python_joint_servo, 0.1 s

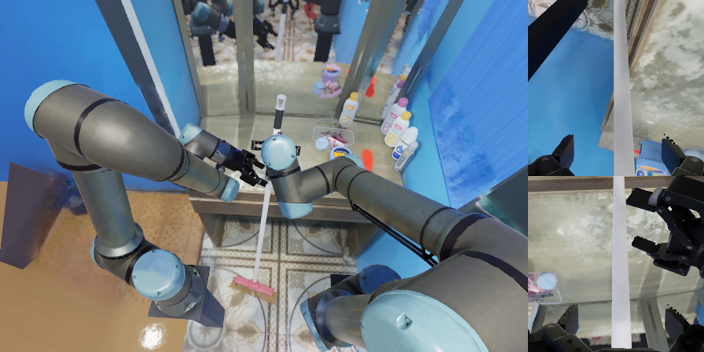R joints 118 -99 133 -163 -107 26, 413 3 250, 67 4 -74, 3 100 8, 88. L joints 66 -72 138 -182 -138 39, 390 33 112, -3 -79 -61, 96 16 -25, 88. Camera -159 2 939, 55 3 -83, 6 -100 0
right.servo_j([2.062, -1.732, 2.317, -2.853, -1.868, 0.460])
right.gripper.move(0.088)
left.servo_j([1.150, -1.261, 2.405, -3.170, -2.404, 0.676])
left.gripper.move(0.088)

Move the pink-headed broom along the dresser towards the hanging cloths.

right.servo_j([2.044, -1.659, 2.319, -2.928, -1.860, 0.442])
right.gripper.move(0.066)
left.servo_j([1.101, -1.193, 2.407, -3.285, -2.381, 0.603])
left.gripper.move(0.066)
